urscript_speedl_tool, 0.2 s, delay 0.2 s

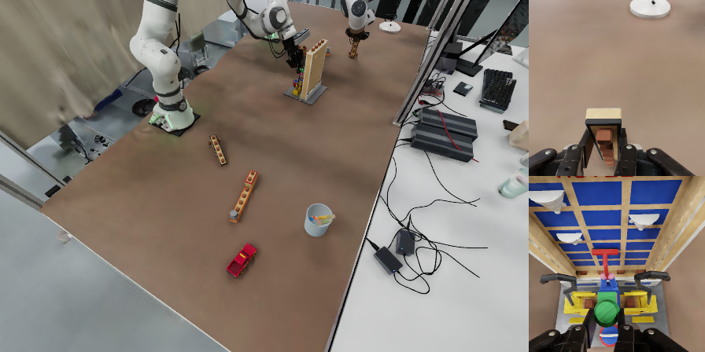R 183 736 1228, 40 87 -29, -58 -1 -82, 28. L 563 725 1545, 33 71 63, 89 0 -46, 31. Camera 850, -1 82 58, 100 1 0

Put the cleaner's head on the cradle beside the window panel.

speedl(in_tool([0.013, 0.002, 0.022, 0.00, 0.00, 0.00]), a=5) # right
rq_move(254) # right
speedl(in_tool([0.000, 0.000, 0.000, 0.00, 0.00, 0.00]), a=5) # left
rq_move(255) # left
